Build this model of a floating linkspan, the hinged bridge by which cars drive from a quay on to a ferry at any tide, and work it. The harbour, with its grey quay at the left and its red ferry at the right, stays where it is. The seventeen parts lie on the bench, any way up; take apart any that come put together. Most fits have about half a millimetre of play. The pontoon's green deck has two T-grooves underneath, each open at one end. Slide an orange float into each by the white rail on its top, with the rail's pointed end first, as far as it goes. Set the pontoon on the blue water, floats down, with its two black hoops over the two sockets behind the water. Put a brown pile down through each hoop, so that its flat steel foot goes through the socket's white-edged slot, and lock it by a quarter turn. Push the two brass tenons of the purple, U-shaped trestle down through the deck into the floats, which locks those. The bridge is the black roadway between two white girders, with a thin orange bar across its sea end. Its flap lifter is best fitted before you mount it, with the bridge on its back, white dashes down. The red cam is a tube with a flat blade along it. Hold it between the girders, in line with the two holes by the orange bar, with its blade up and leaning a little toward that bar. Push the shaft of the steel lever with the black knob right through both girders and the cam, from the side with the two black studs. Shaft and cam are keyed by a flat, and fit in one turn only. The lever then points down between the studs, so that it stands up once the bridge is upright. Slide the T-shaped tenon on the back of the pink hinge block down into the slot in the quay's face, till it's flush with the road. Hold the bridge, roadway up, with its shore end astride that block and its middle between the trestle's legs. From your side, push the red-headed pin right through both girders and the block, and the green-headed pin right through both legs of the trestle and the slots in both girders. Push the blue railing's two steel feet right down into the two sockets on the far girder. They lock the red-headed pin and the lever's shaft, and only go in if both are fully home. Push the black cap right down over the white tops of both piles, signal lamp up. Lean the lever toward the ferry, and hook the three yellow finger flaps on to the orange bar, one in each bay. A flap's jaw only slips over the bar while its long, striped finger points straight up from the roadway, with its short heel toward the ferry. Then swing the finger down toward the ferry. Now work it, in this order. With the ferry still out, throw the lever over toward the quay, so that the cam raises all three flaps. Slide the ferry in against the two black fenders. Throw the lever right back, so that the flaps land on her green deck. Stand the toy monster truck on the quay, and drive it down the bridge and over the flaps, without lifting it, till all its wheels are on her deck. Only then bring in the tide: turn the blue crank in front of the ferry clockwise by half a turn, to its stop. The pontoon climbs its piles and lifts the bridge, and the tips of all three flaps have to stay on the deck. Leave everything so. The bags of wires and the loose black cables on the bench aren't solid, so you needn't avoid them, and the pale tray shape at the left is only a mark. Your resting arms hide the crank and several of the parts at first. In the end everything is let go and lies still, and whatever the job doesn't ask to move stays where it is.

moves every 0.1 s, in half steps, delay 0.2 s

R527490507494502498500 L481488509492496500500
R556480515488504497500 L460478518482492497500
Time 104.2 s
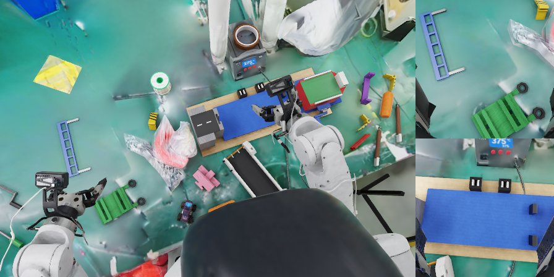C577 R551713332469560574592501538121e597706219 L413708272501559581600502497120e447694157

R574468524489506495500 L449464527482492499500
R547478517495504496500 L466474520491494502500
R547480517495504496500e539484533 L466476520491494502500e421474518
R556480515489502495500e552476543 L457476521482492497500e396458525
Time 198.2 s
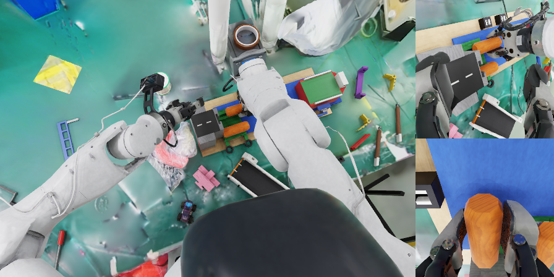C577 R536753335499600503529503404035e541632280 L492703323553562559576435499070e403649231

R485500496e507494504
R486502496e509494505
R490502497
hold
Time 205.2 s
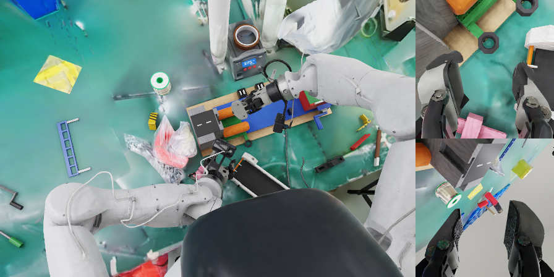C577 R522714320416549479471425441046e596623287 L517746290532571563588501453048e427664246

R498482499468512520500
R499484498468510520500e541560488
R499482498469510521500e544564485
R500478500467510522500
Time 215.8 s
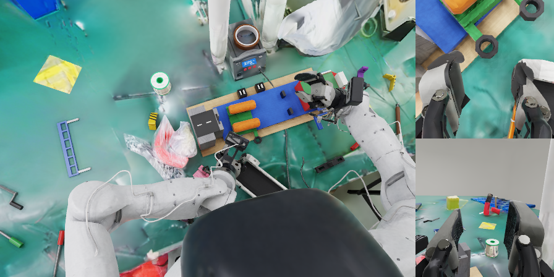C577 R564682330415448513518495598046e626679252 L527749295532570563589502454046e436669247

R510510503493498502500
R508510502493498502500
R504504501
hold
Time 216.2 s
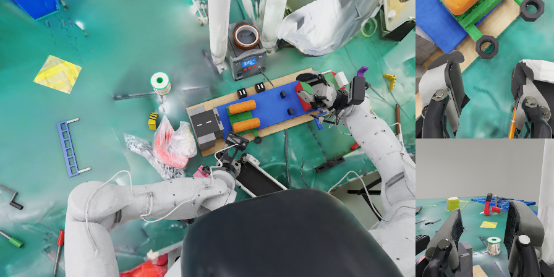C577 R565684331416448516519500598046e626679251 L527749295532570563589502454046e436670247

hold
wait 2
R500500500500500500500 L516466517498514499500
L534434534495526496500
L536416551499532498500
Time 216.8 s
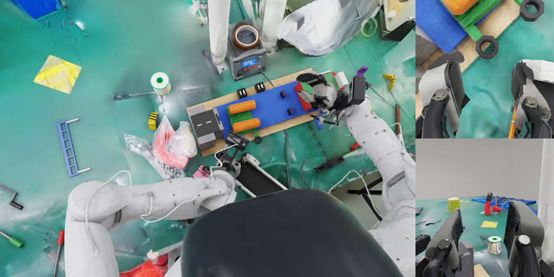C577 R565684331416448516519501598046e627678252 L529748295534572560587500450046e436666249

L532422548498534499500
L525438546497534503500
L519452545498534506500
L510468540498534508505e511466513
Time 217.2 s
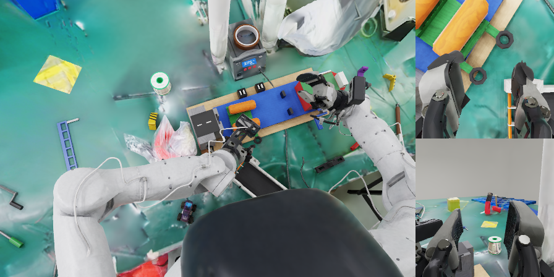C577 R565684331416448516519501598046e627678252 L536734303549573547572497430046e436654254

L504478538497534510505e514476510
L496490536497530510500
L491496533497530512500
L481512530498530514500
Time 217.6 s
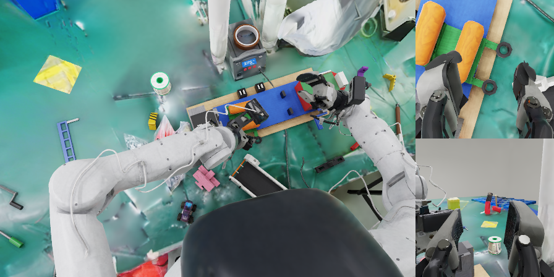C577 R565684331416448516519501598046e627678252 L537730310554578532552498415050e439647257

L478522527498528514500
L483520518499518510500
L488516515500512508500
L489516509500510508500
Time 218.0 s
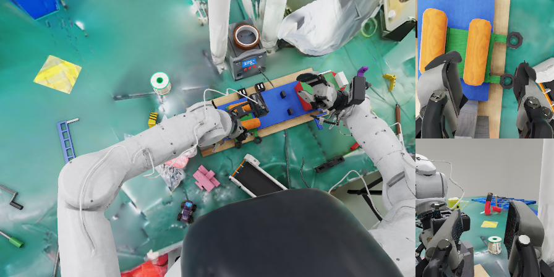C577 R565684331416448516519501598046e627678252 L534732314553583520535500406050e444645259

L489516509500508506500
L490512506499508504500
L491510504499508504500
L493512504499506504500
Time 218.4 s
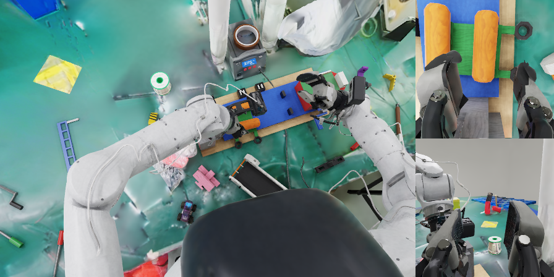C577 R565684331416448516519501598046e627678252 L532735316551585516528501404050e447645260

L495512505501506504500
L495512505501506504500
L498508501
hold
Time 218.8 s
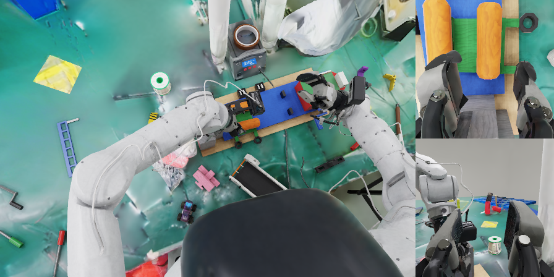C577 R565684331416448516519501598046e627678252 L531737317549586513524502403050e448646260

hold
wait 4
L508514500
L518530503
L522540502
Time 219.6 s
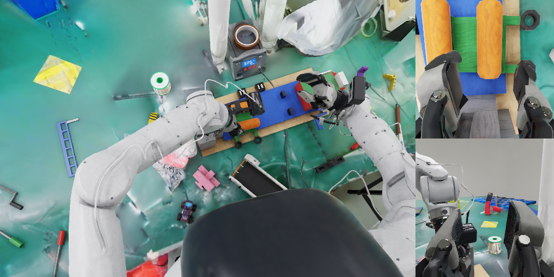C577 R565684331416448516519501598046e627678252 L531738317549586513523502403050e450646260

L520540503
L518538503498500501500
L520538503
L515528504
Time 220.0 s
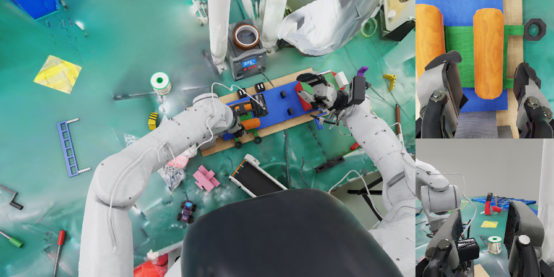C577 R565684331416448516519501598046e627678252 L535746317548587512523501403050e457652259

L510522503
L503512503e506518493
L502504501e499512496
L504498501499498498460
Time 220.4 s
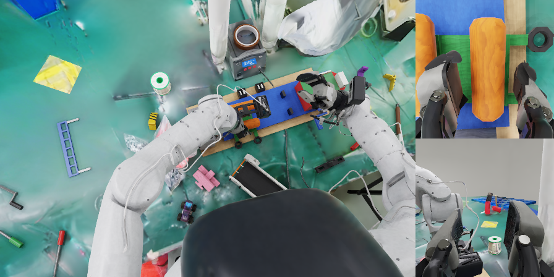C577 R565684331416448516519501598046e627678252 L537751318548587512522502402050e462656258

L499498502501500498460
L498498501501500498462
L498498499500500500467
L500500500500500500467
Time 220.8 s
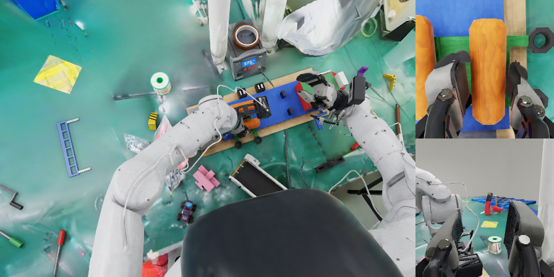C577 R565684331416448516519501598046e627678252 L538750318549587512522501403035e462657258

L502500501500500500467
L501482502
L504464501
L507452504
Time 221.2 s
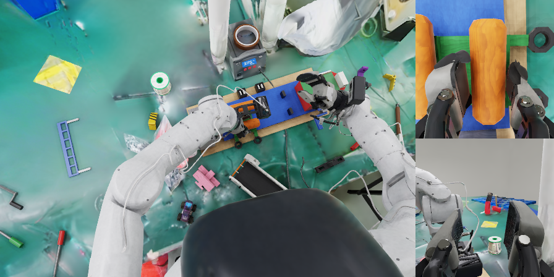C577 R565684331416448516519501598046e627678252 L538750317548587512522501403035e461656258

L507452504
L505470504
L501488502
L499498502
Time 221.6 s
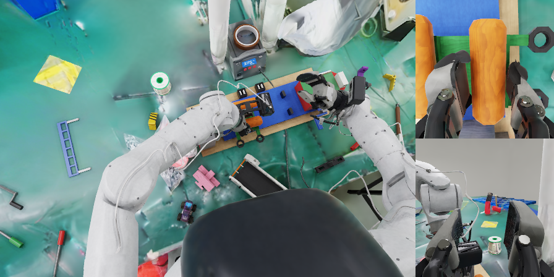C577 R565684331416448516519501598046e627678252 L539743318548587512522501403035e459653259

hold
L498468493493494494490
L494440486486488490490
L493424488485488488490
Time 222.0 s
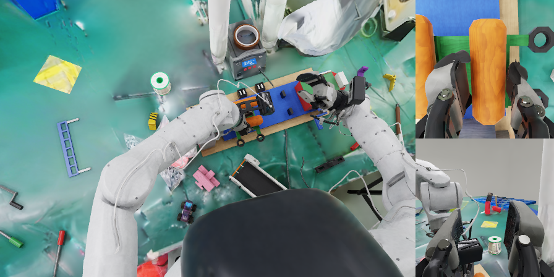C577 R565684331416448516519501598046e627678252 L539741317549587511523499403035e458651260

L495426482481488485490
L492426477478484483490
L492450485486488490490
L493450488487490488490e461506489
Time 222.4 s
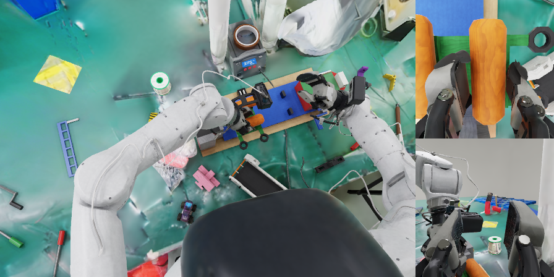C577 R565684331416448516519501598046e627678252 L537728313556583505532484407035e448647260

L494438478478486482490e454510485
L495452486483488485490
L495452488487490488490
L497438482481486485490
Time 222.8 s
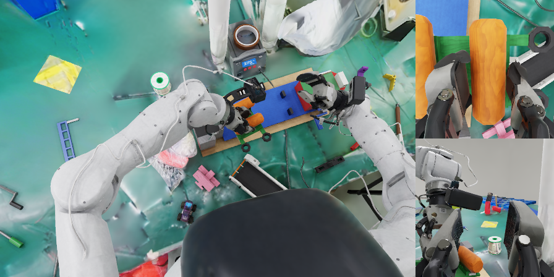C577 R565684331416448516519501598046e627678252 L535716310564577500539468414035e439647258

L492442490485488488490
L492442492485490488490
L493432488482488483490
L491442494487488486490e469510483
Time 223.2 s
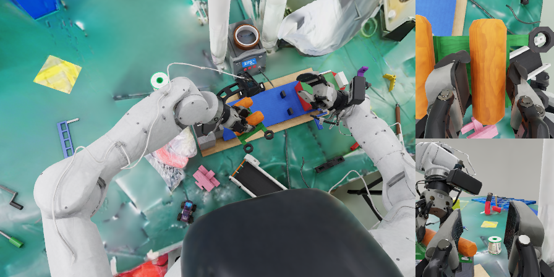C577 R565684331416448516519501598046e627678252 L534705307571570496542453422035e433646256

L488448491483486485490e468518481
L490442485477484479490
L482440491477482477490
L479442492477482477490
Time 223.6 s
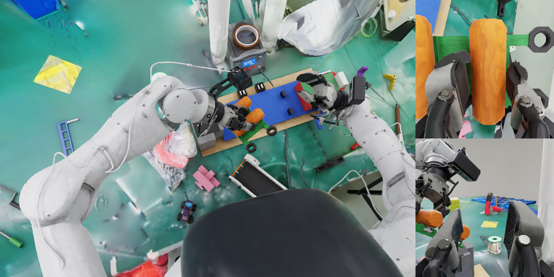C577 R565684331416448516519501598046e627678252 L532695305578562495543440432035e427647253

L479446494475482477490
L478448496478482475490
L473454499478482475490
L469460500478482475490e469532462
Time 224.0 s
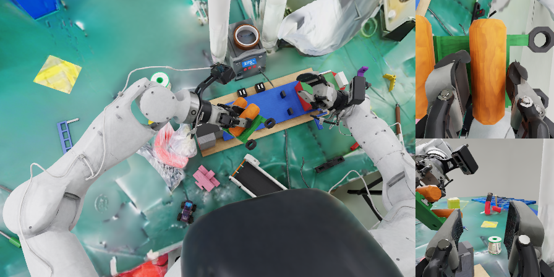C577 R565684331416448516519501598046e627678251 L527682303589546497539421452035e419650247

R471496492 L470470502481484478490e474534466
R442492486 L475476501485488479490
R427490478 L477478502486488482490
R427490478 L474482505486488482490
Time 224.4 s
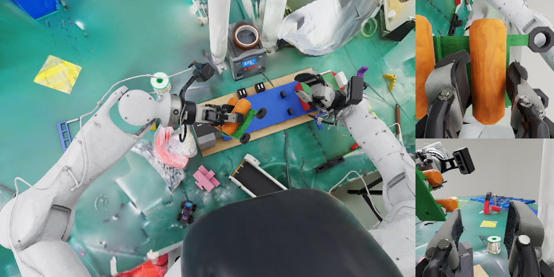C577 R560683330416449517519501598046e627679251 L521676304595531501530410468035e413655240

R427490478e499498502 L472484505486488482490
R427488478e498498508 L469486506486488482490
R425492477 L467498506489488480490
R425490479 L465508507489488480490
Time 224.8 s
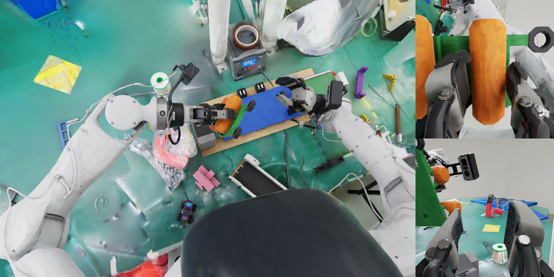C577 R548682327416448517520501598046e627680250 L517673305598521506521405478035e410658236

R425488479 L465516507486488482490
R425488477 L460516510487486480490
R425490477 L456516511489486480490
R425490477 L456518511489486480490
